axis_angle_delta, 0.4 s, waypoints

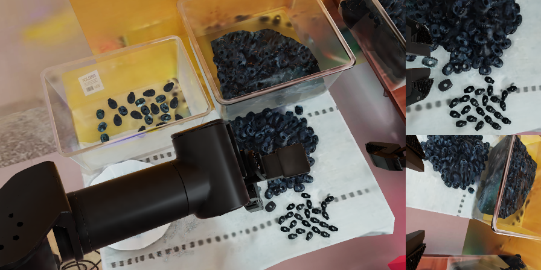R 327 -375 175, 57 8 -82, 19 -98 4, 82. L 343 -135 31, 1 -32 -95, -99 15 -7, 18. Camera 172 46 879, 35 -14 -92, -37 -93 0

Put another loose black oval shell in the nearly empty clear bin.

right rotation: -0.48 0.85 -0.21 0.1; gripper: 8.2
left position: 7.4 9.8 10.9; rotation: 0.58 -0.69 0.43 7.0; gripper: 0.0
